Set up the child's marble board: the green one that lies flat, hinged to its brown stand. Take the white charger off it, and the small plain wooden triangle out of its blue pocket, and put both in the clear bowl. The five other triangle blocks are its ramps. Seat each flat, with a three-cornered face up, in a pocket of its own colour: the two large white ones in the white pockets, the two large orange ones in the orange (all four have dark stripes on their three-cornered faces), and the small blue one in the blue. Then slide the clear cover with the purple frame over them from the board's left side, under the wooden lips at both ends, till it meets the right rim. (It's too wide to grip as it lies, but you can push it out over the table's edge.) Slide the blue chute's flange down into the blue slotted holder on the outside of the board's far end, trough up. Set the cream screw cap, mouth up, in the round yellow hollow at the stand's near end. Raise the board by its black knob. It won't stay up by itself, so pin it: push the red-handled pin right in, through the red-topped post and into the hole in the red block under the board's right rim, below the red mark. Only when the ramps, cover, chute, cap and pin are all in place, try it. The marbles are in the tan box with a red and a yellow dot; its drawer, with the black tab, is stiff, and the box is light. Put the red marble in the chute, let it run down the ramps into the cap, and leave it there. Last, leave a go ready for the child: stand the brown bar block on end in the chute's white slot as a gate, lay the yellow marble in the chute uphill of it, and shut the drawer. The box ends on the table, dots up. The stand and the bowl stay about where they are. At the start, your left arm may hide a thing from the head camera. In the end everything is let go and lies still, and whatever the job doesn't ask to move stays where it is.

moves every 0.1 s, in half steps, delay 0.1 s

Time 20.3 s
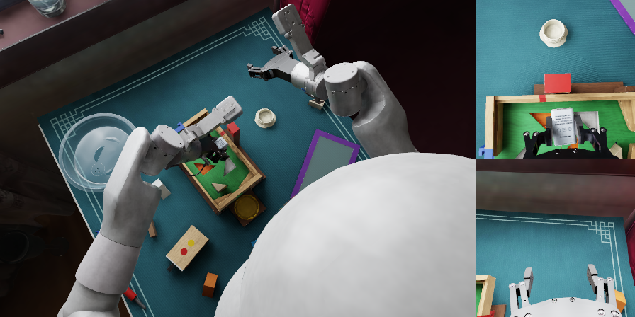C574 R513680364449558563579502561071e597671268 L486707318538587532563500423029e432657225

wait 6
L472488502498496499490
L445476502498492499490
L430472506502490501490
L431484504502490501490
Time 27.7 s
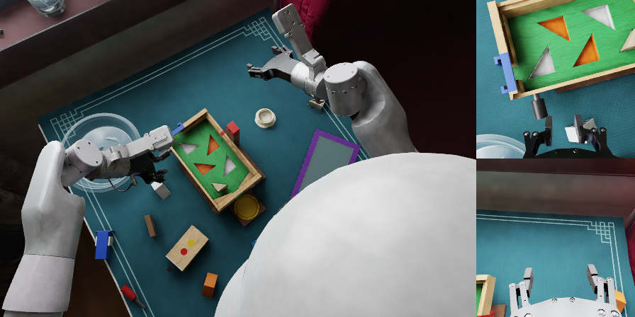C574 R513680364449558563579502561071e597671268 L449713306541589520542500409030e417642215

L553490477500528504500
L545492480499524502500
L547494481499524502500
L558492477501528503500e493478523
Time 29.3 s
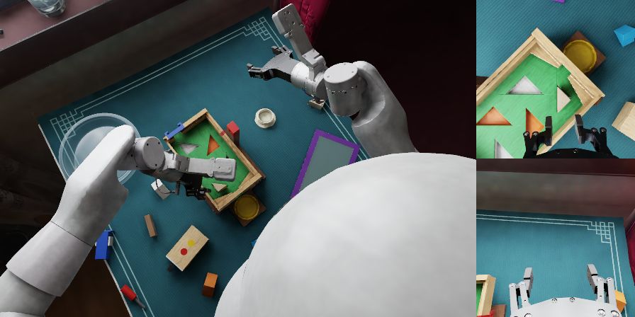C574 R513680364449558563579502561071e597671268 L479708293541591496492500400030e414630229

L513498495499506502500
L513498495500506500500
L506500496e497484510
Le496484507
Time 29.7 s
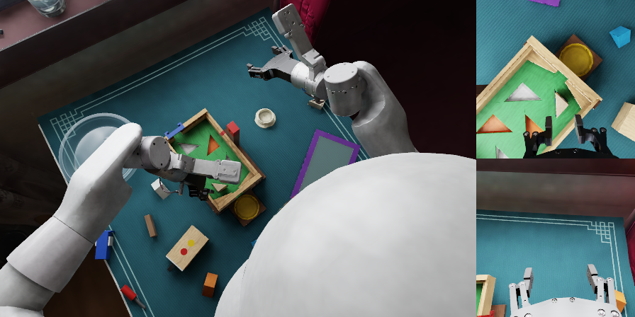C574 R513680364449558563579502561071e597671268 L481708292541591495488499401030e414628231

hold
hold
hold
L509514500
L516528499
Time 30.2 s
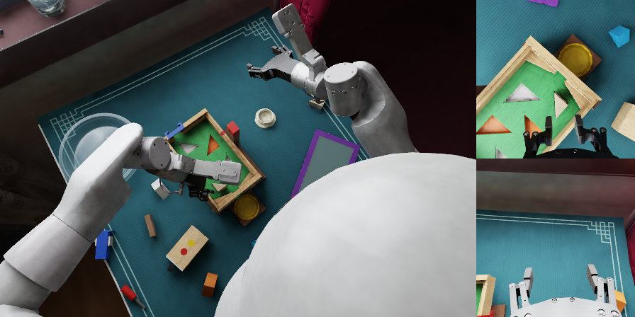C574 R513680364449558563579502561071e597671268 L481708292540591495488500401030e414627232

L518540495
L518542495
L513532495e507504512
L509522495e504496511
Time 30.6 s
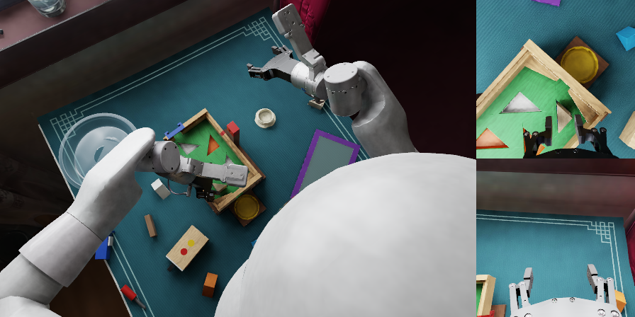C574 R513680364449558563579502561071e597671268 L485715292541591495488500401030e416630233

L500510500
hold
L499500502500500500480
L499500502500500500480
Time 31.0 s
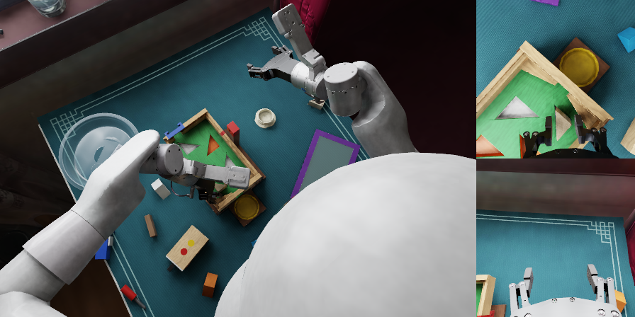C574 R513680364449558563579502561071e597671268 L486717292541591495487500401026e416629235

L500500500500500500488
L498500499500500500492
L498500499500500500492
L498500499500500500492
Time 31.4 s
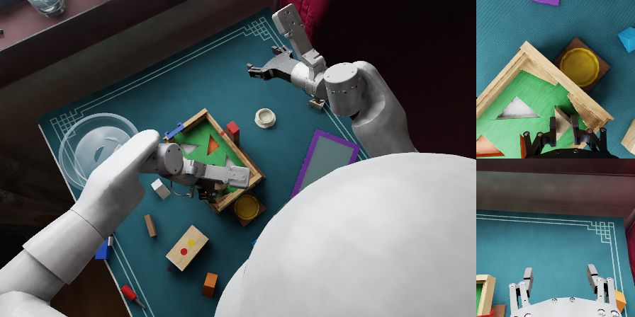C574 R513680364449558563579502561071e597671268 L486717292541591495487500401019e416629235

L500480500
L500460500
L499446502
L498440504
L498462504
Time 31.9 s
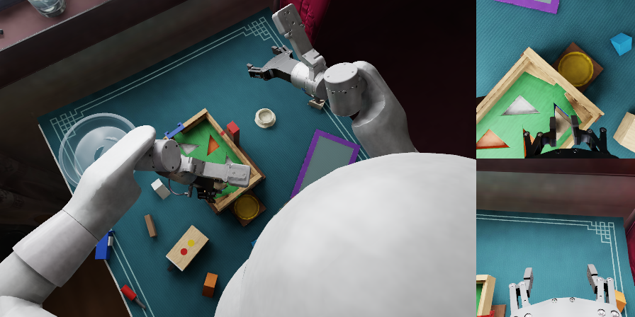C574 R513680364449558563579502561071e597671268 L486709291541591494487499401019e414626234

L498488504
hold
hold
R511514501500504500470 L471496506500490500490
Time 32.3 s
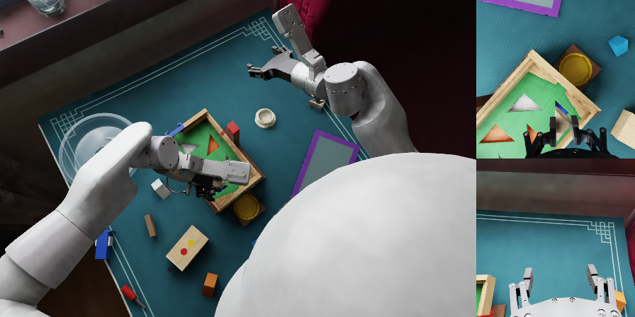C574 R513680364449558563579502561071e597671267 L486706292541591495487500401019e413625233

R521526503502508501470 L443492512500480500490
R528538502500510500480 L429490519500476500490
R529540501500510500495 L428494520500474500490
R529538501500510500500e523490480 L427498518502474501490
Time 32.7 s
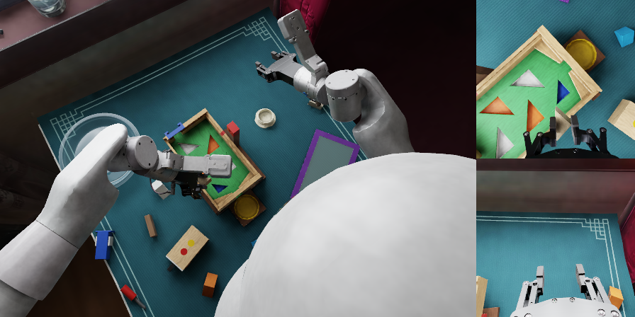C574 R516684365452556567582502557041e599670264 L475704294541591500500499400019e411623228

R529538501501508498500e524490483 L428502516501476503490e487482471
R529538501501508498500 L429506514499476502490e489484477
R527540500500508500500 L425506517500476500490
R529538501500510500500 L426508515500476500490
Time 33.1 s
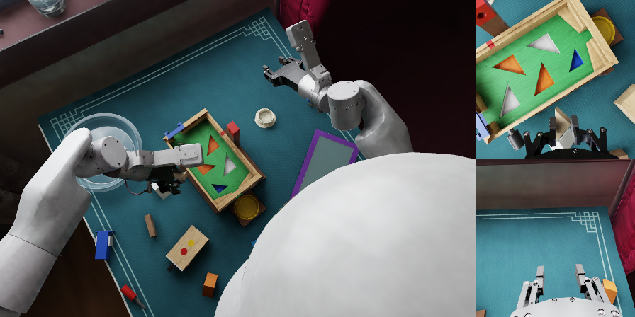C574 R522690366456555571585502552041e602669259 L460705297540591507518500402019e408620222

R529538501501510498500 L428508516500474500490
R529536501500510500500 L429510514500474500490
R527538500500510500500 L429512514500476500490
R528538502500510500500 L429512512500476500490
